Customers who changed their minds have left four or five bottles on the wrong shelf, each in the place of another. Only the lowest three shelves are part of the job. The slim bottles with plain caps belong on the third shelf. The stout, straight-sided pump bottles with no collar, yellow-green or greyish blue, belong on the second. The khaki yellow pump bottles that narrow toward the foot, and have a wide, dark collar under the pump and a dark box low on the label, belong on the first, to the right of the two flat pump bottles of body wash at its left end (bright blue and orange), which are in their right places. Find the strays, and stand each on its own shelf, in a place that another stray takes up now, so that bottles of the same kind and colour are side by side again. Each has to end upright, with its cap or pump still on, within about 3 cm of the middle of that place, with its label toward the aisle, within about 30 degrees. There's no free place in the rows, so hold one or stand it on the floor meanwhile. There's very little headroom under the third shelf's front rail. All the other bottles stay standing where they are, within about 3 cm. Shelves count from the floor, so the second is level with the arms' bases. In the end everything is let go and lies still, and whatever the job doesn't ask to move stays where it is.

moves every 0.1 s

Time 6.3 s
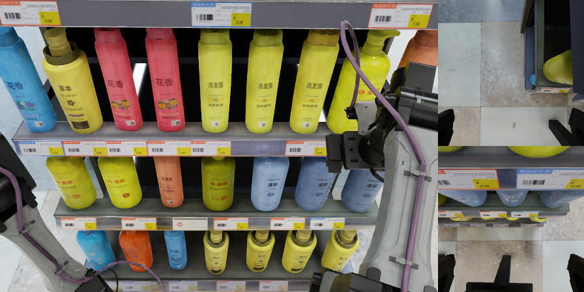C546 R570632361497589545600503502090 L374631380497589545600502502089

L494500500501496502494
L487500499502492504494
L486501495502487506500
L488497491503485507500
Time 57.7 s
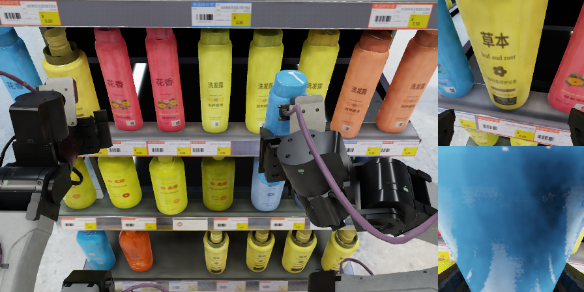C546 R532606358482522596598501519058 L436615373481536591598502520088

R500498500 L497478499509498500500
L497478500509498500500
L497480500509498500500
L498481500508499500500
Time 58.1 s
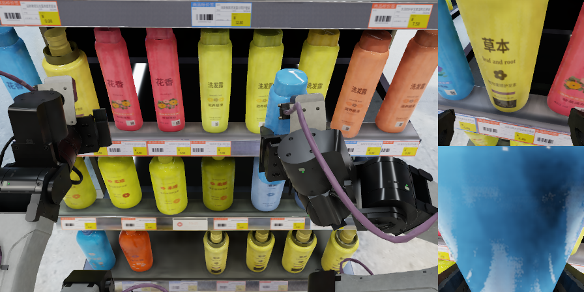C546 R532605358482522596598501519058 L436614373481534592598502520088

L498482499507499500500
L498484499506499500500
L498485499506498500500
L498485499506499500500
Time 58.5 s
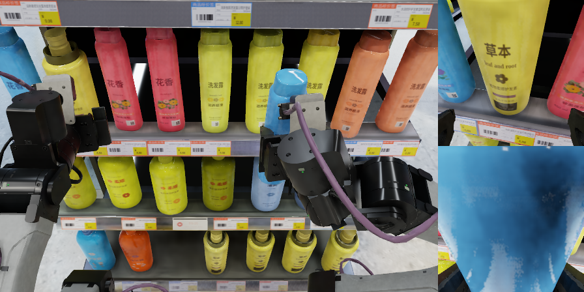C546 R532606358482522596598501519058 L436612373481532593598502520088

L499487499505499500500
L499491500503499500500
L499495500
hold
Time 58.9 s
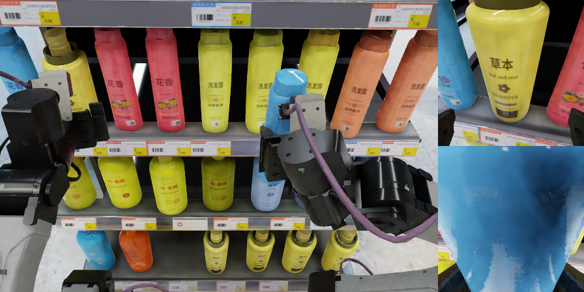C546 R532606358482522596598501519058 L436609373480528594598501521088

hold
hold
hold
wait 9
L501499508501502500500
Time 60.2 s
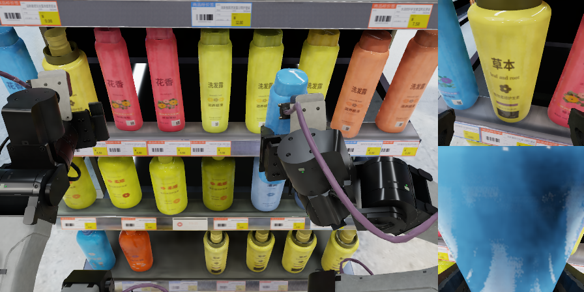C546 R532605358482522596598501518058 L435609373479528594598501521088

L502497516503503500500
L500490524505503500500
L497483530506502500500
L495484532506502501500
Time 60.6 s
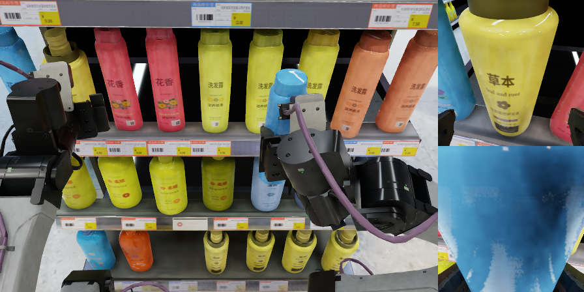C546 R532606358482522596598500518058 L434609380479529593598500522088

L495484533506502501500
L496487530506503501500
L497488526505503501500
L498488521505502501500
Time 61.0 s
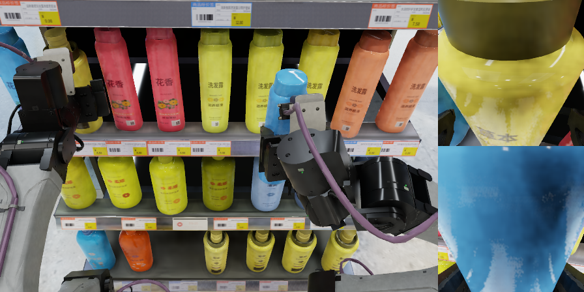C546 R532606358482522596598500518058 L432610390479530593598500522088

L498488517505502502500
L498488513505502502500
L498488510504502502500
L499489508504502502500
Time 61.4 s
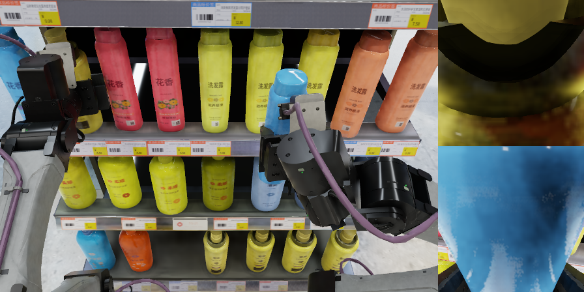C546 R532606358482522596598501518058 L431610395479530593598500522088

L500493505503501501500
L500496502502501501500
L499500501501501501500
L499501501500500501500
hold
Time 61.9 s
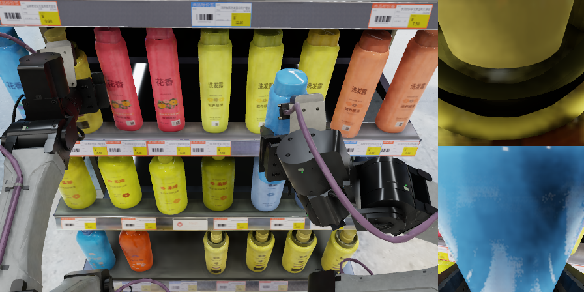C546 R532606358482522596598501518058 L431610396479530593598500522088

hold
hold
hold
hold
L500500500501501501460
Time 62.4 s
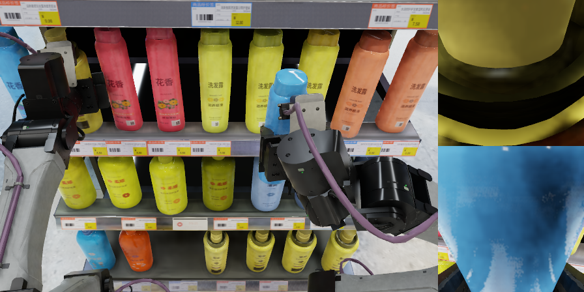C546 R532606358482522596598501518058 L431610396479530593598501522081

L500500500501501500460
L501500500501501500460
L501500500501501500460
L501500500501501500460
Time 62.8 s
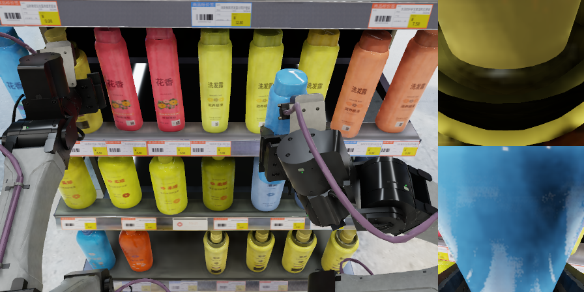C546 R532606358482522596598501518058 L431610396479530593598501522074

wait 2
L500487501505500500490
L499474501509499501490
L499475501509499501490
L499475501509499501490
L499475501509499501490
L499476501509499501490
L499476501509499501490
L499476501509499501490
L499476501509499501490
L500477501508499501490
L500477501508499501490
L499477501508499501490
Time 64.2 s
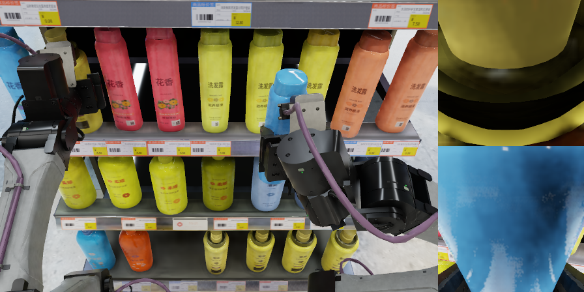C546 R532606358482522596598501518058 L431610396479529593598501522074

L498484495506498500490
L500491488503498500490
L501493481502498499490
L503495474
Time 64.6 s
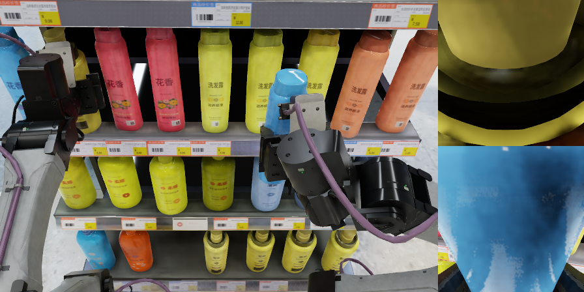C546 R532606358482522596598501518058 L430610394477529593597502523074

L505496465502498499490
L505498460
L505502457500497498490
L504506456499497498490
